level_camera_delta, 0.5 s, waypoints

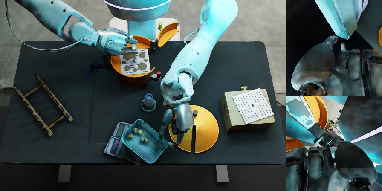R -51 1014 733, 48 70 52, -69 -6 72, 12, tips -42 -86 196, -41 -106 196, -24 -78 97, -3 -79 92, 16 -86 82. L 82 1112 331, -57 62 -54, 78 21 -59, 23, tips -44 82 193, -43 113 193, -24 80 99, -4 81 93, 15 86 83. Camera 1223, 0 91 43, 100 0 0

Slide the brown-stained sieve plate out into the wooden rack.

R502488501500500500494m500500500 L523500636533508525503t500501500i500499500l500500500
